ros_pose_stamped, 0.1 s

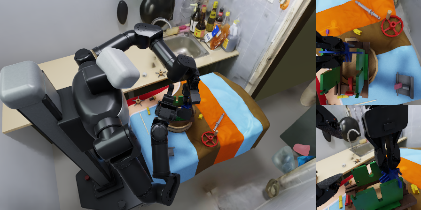R 363 65 262, 44 75 -49, -45 -29 -85, 92. L 463 -3 182, -1 -1 -100, -94 33 0, 5. Camera 32 -555 1146, 23 53 -82, 92 -40 0
right_pose: {position: {x: 0.3634, y: 0.0654, z: 0.2619}, orientation: {x: -0.801, y: 0.324, z: -0.073, w: 0.498}}
right_gripper: {position: 0.0924}
left_pose: {position: {x: 0.4626, y: -0.0028, z: 0.1823}, orientation: {x: 0.578, y: -0.816, z: 0.004, w: 0.006}}
left_gripper: {position: 0.0051}

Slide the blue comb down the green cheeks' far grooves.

right_pose: {position: {x: 0.3633, y: 0.0655, z: 0.2619}, orientation: {x: -0.801, y: 0.324, z: -0.073, w: 0.498}}
left_pose: {position: {x: 0.4627, y: -0.0026, z: 0.1822}, orientation: {x: 0.578, y: -0.816, z: 0.004, w: 0.006}}
left_gripper: {position: 0.0037}
